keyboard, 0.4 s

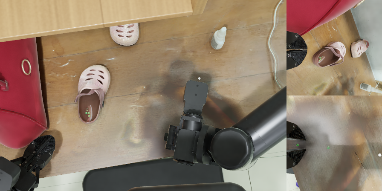R 94 1055 56, 1 100 5, 98 0 -19, 17. L -225 981 48, 39 62 69, 87 0 -49, 0. Camera 1069, 0 99 16, 100 0 0

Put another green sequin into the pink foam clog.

R> f1 x14
